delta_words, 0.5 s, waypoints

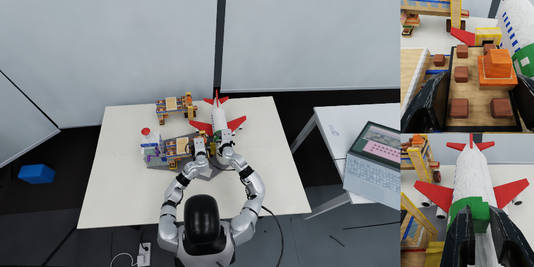R 99 943 572, -8 38 92, 100 1 8, 18. L -21 962 530, -4 44 90, 99 -9 9, 63. Camera 1153, -2 85 52, 100 2 0

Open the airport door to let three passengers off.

R right 0 close 14 L right 8 down 28 near 5 tipnear 4 cw 1 tipleft 3 close 13
